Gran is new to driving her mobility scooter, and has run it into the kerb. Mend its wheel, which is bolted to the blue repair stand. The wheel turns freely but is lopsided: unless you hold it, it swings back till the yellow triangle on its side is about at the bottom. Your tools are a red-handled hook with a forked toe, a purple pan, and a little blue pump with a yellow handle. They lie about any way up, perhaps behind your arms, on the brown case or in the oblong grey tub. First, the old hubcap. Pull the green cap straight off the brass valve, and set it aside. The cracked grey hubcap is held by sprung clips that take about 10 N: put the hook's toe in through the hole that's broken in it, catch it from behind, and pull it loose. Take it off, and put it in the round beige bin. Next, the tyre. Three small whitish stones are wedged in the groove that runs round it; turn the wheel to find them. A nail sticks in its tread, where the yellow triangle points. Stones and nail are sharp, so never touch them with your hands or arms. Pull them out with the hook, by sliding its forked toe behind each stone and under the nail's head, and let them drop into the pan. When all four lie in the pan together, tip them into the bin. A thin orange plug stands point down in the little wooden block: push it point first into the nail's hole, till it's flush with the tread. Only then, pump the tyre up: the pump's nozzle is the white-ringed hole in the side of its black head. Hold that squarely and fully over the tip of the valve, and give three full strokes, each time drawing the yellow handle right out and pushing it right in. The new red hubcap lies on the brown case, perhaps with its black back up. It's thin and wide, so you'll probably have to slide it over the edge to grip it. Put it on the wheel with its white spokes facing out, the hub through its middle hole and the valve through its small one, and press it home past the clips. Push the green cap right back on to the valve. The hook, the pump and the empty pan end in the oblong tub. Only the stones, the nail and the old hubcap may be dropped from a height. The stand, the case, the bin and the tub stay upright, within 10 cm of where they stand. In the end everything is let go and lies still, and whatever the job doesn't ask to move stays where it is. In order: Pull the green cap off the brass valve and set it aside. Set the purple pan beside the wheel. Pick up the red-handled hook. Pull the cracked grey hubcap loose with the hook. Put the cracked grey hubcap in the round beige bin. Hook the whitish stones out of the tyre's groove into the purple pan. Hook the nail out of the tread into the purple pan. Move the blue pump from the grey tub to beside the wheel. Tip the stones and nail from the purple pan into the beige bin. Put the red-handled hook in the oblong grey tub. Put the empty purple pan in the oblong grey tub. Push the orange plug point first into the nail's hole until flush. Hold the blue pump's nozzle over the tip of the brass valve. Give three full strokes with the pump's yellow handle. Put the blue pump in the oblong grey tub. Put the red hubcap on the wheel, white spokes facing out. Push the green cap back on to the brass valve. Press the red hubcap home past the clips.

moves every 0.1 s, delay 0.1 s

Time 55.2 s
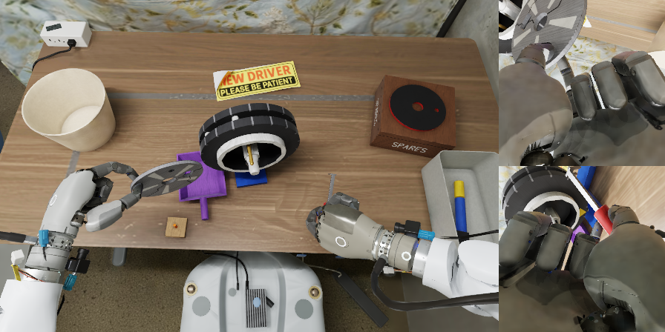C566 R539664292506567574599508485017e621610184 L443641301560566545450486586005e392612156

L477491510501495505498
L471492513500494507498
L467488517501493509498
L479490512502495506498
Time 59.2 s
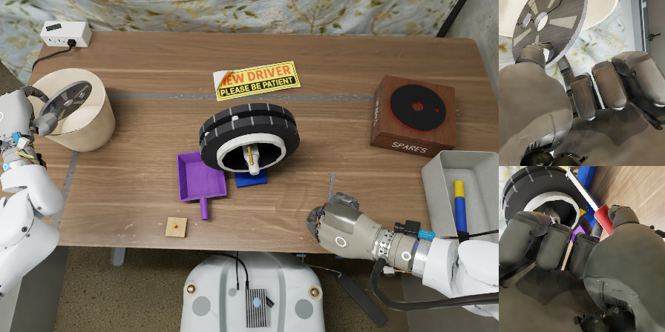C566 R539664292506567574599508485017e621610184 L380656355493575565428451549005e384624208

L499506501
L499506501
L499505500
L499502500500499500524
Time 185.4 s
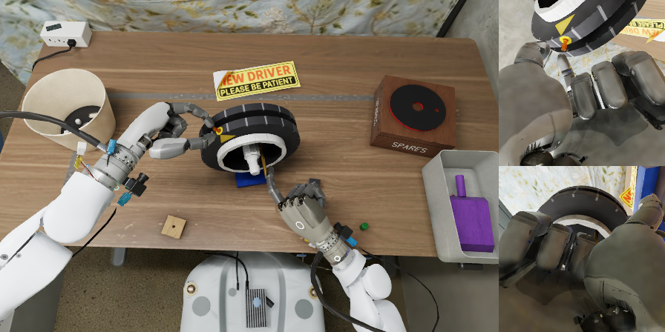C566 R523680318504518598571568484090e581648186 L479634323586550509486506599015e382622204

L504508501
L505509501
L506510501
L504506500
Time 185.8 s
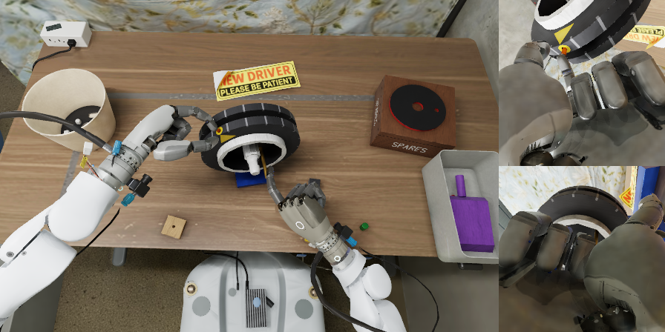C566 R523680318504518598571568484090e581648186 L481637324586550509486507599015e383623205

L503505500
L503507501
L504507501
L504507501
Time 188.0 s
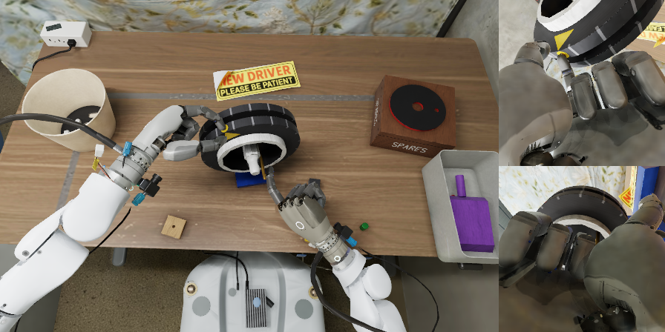C566 R523681318504518598571568484090e581648186 L484637324587548510487504599015e384625206

L484497497497500502500
L481487497
L483477497
L490486498
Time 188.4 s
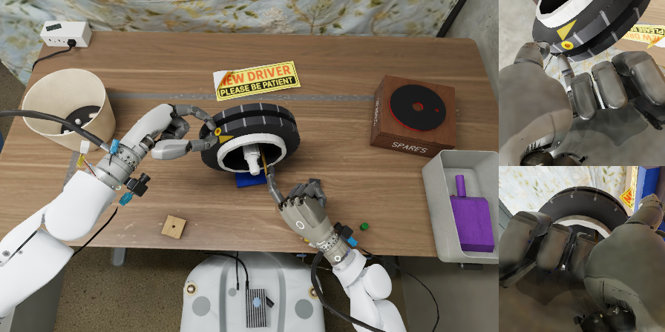C566 R524680318504518598571568484090e581648186 L478633323587549508487507599015e382621204

L496496499
L499502499
hold
hold
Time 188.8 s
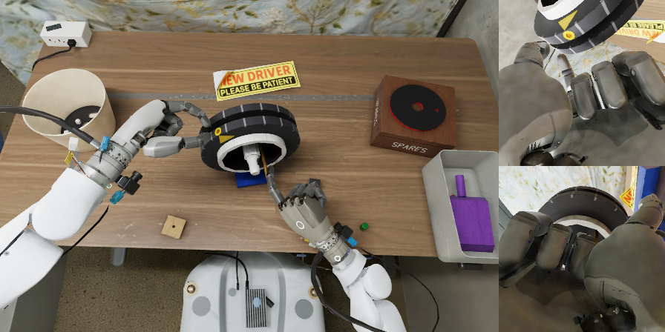C566 R524680318504518598571568484090e582648185 L477632323586550509486506599015e381619203

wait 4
R503500485 L499496491502502502500
R506498470499499500500 L498492482504505504500
R506499474 L499494485504504504500
R508487487494496502495 L505505482506505505506
R511472495491493505495 L512512474508508508506
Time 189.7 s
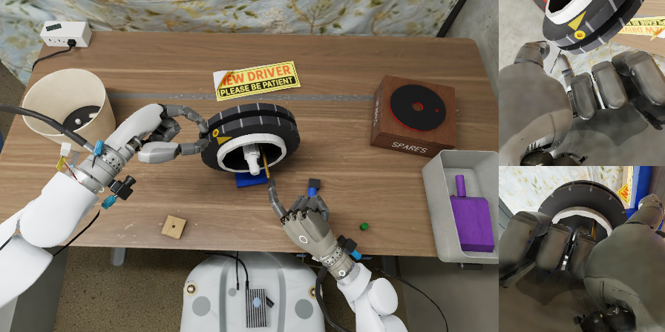C566 R525680310502522598571568483090e585645180 L477630318584554507492500600016e379616200

R511470498494494503500 L512513475506507506500
R507470500492494499489e540474504 L513513477506507506500
R504465503488493498490e547467510 L514515475508509508500
R502464504492492497500 L513513478506508506500
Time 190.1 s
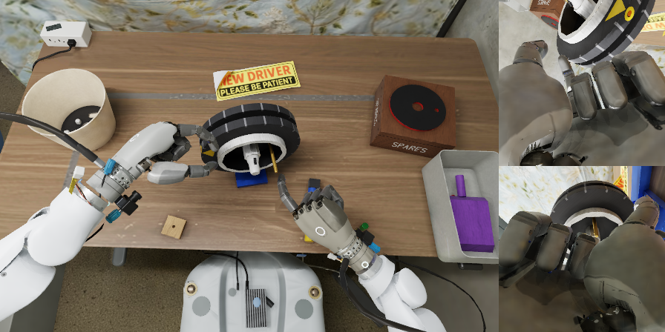C566 R528668310492539592570568478076e601634180 L483635307577563505505486599020e378613198

R499465503492494493490 L513513479506508506505
R499464503489495490489 L515515477509509509505
R497465502494495493500 L512512481506507506500
R497465502495496490492 L514512481506508506500
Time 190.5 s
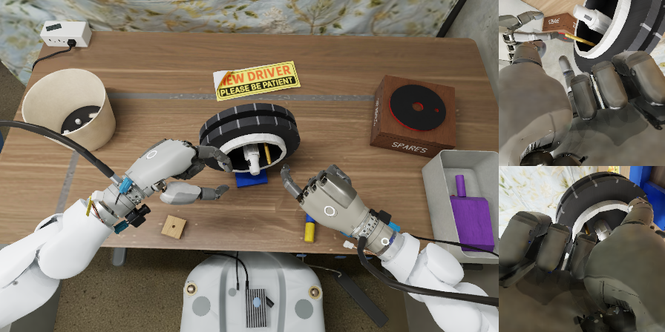C566 R527656311489551585578557475066e614623186 L488640299571570503518478596024e377612198

R496465501491498486491 L517516480510510509500e502505503
R496467502497498490500 L513510486507507506500e503508501
R496465501499498489492 L514508487506507505505
R497465498494499485492 L516512485510509508505
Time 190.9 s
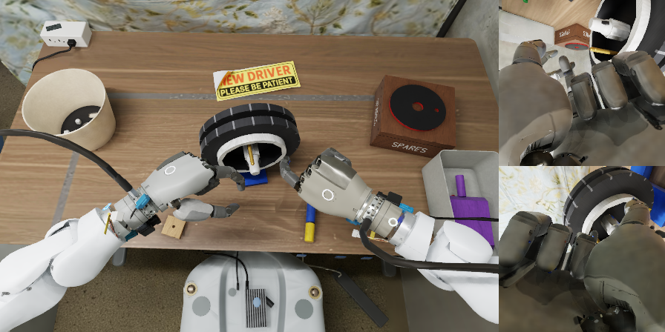C566 R527648310497563578586541470052e621613195 L493646293563578504531470590026e377613200

R496467501499498489500 L513507488506507505500
R498466502501499488495 L513507490506507505500
R499466496496501485495 L515512489509509508500e505511509
R498466498500499488500e506478532 L514508490507507506500e505511506
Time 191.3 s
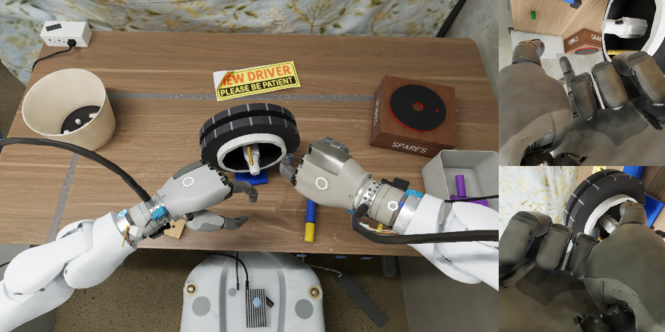C566 R526636308509569572592522467044e625603206 L498652288554584506546464582028e378614203

R502466499502499488500e502484526 L513504494506506504505
R503463494500501488500 L514508494507508506505
R504458495502500487500 L515509494508508506500
R508460494504500488500 L514507496508507506500
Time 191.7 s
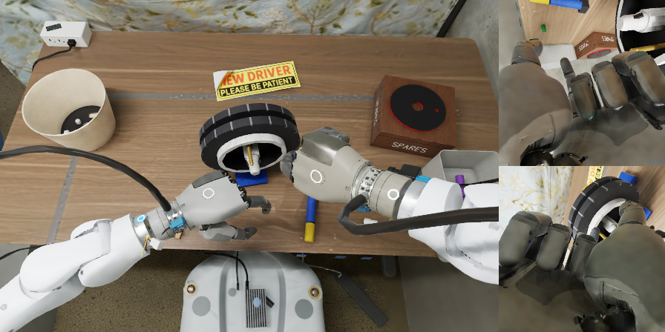C566 R527624305520568571594506468044e627590216 L503656285547588510557461573032e380618206

R512461493505501488500e500471509 L514507496507507506500
R511461490504501489500e500479511 L514507497507508505500
R506469495504501493500 L511504498505505503500
R502482502504500498500 L513508500507507506505
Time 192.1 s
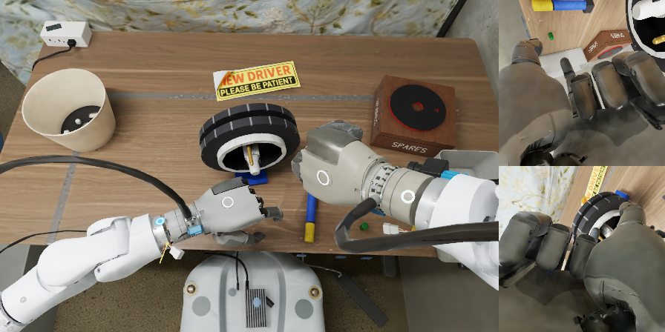C566 R531612301530561573594494466044e627580219 L507660283541590514566460564032e383622211

R500494501 L518513499510510509505
R499498500 L522512501512512509505
L523512503512512509500
Re498518513 L523512505512512510500
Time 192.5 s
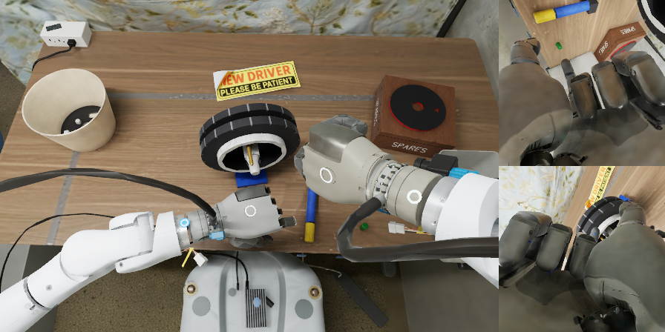C566 R531611301530560574594494466044e627581221 L514667283530593523580463546038e389628219

Re498524517 L523512507512512510500
R495498499 L524512510512512509500
L524513511512512509500
Re495522516 L523513513511512510500
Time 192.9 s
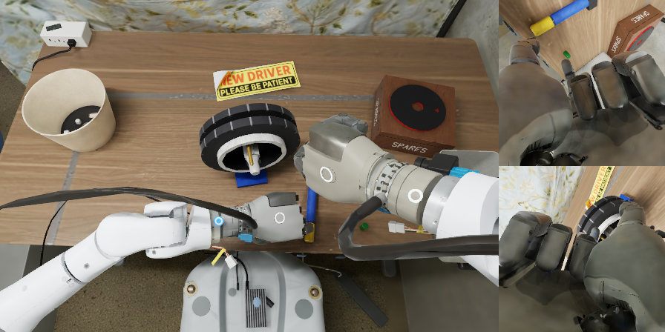C566 R531610302530561574594495466044e627586224 L522674286520592534592470526038e398632231

Re493529520 L523513515511512510500
R496499499 L524513519512512510500
L524513520512513510500
Re492521515 L523513522512513510500
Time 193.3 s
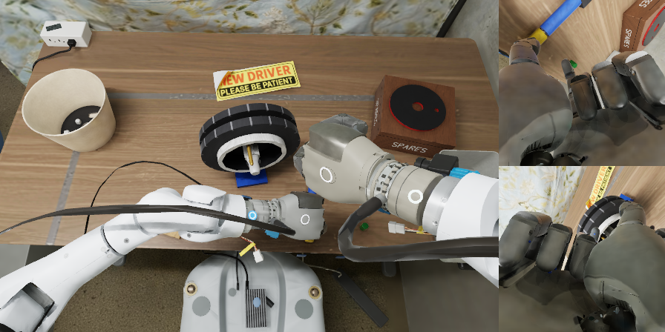C566 R531610301530561574594495466044e625591227 L530681293513588546598482506038e409633244

Re491524517 L523514524512512511500
R497499500 L521513522510510509500
L518510518508509506500
L512509516506507505500
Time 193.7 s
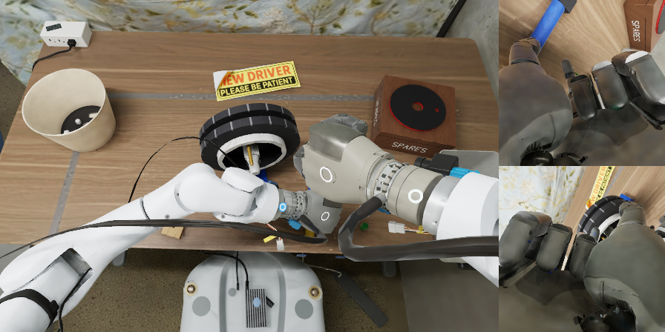C566 R531610301530561574594495467044e624595230 L537687302509582557599495490038e420631255

L509507511504504504500
L506506509502502502500
Re497506506 L504507506
Re497505505 L502507506
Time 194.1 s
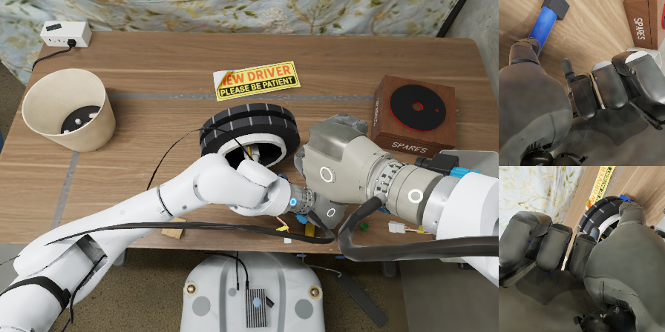C566 R531610301530560574594494466044e624596231 L539691306508580559599499487038e425629259

L503505505
L503504505
L503504505501501500500
L503505505
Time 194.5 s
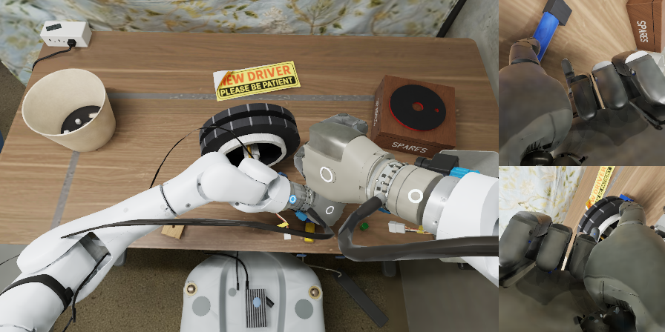C566 R531610301530561574594494466044e623597231 L539693308508580559599500486038e426629260

L503503503
L502501502
L502499501
L502498500
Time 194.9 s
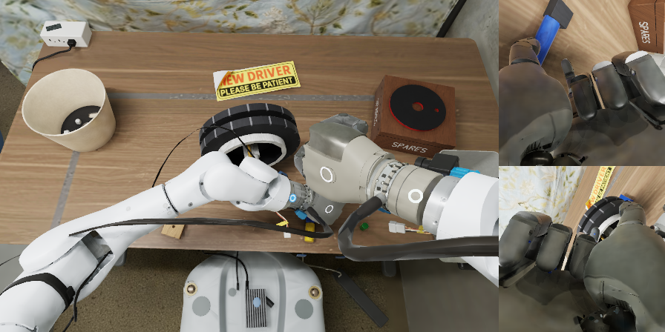C566 R531610301530561574594494466044e623598231 L539695309508580559599500486038e427628260

L502498500
L502498500
L502498500
hold
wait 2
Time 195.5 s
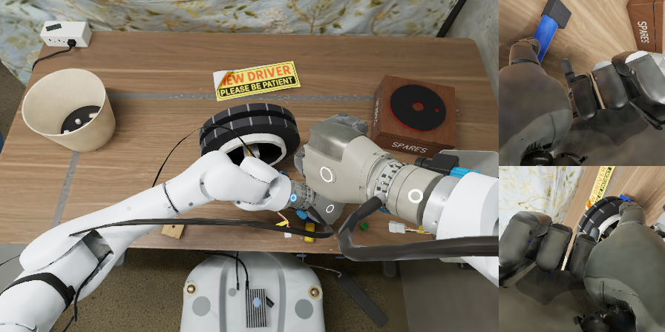C566 R531610301530561574594494466044e623598231 L540694309509580559599500486038e426629260

hold
L499508505506499499500
L497514509511499499500
L495518502509499499500
L498515500504500499500
L499512502501500500500
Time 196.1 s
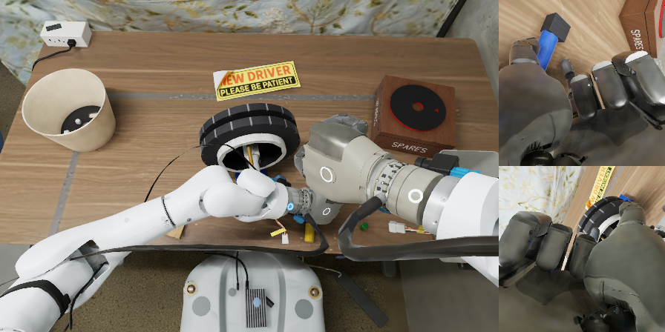C566 R531610301530561574594494466044e623598231 L539698312509571570599500487038e424630258

L498510506
L499508505501499500500
L499504503
L500505502
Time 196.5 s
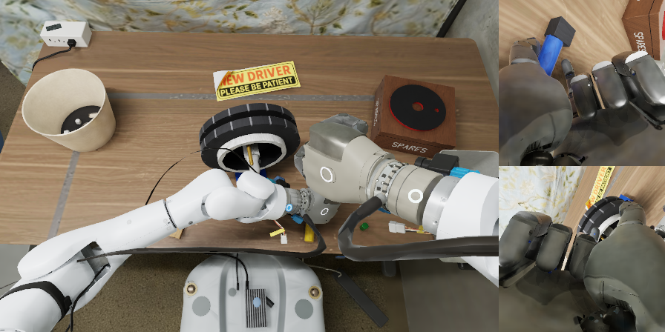C566 R531610301530561574594494466044e623598231 L539701314509570571599500488038e425631257

L500507503
L500507505
L499505504
L499503503500500500461
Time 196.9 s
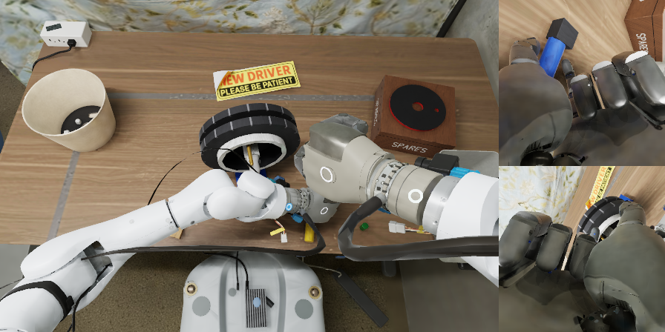C566 R531610301530561574594494466044e623598231 L539702316509570571599500488038e426631257

L499502501500500500461
L499501500500500501484
L499501500500500501484
L499501500500500500484
